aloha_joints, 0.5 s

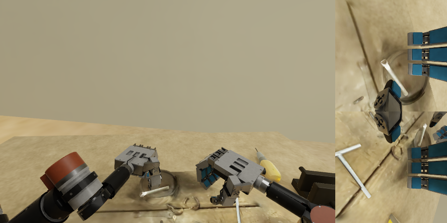R joints 165 -57 -7 103 -43 -34 -62, 531 -148 95, 10 16 -98, -98 -16 -12, 30, tips -99 -65 136, -96 -107 133, -71 -123 130, -44 -138 126. L joints -144 -96 -39 92 15 -68 136, 595 65 76, -5 3 -100, 96 27 -3, 28, tips -100 67 134, -95 109 132, -67 122 129, -39 133 121. Torso joints 513. Base. Camera 113 0 545, 94 0 -35, 0 -100 0
[-2.514, -1.676, -0.673, 1.600, 0.264, -1.193, 2.378, 0.20, -0.100, 0.067, 0.134, -0.095, 0.109, 0.132, -0.067, 0.122, 0.129, -0.039, 0.133, 0.121, 2.888, -0.995, -0.127, 1.798, -0.750, -0.586, -1.086, 0.21, -0.099, -0.065, 0.136, -0.096, -0.107, 0.133, -0.071, -0.123, 0.130, -0.044, -0.138, 0.126, 0.513, 0.000, 0.000, 0.000]

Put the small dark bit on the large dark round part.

[-2.557, -1.672, -0.699, 1.610, 0.213, -1.214, 2.406, 0.22, -0.100, 0.067, 0.134, -0.095, 0.109, 0.132, -0.067, 0.122, 0.128, -0.039, 0.133, 0.120, 2.888, -0.995, -0.127, 1.798, -0.750, -0.586, -1.086, 0.22, -0.098, -0.066, 0.136, -0.096, -0.106, 0.133, -0.070, -0.123, 0.129, -0.044, -0.137, 0.125, 0.513, 0.000, 0.000, 0.000]
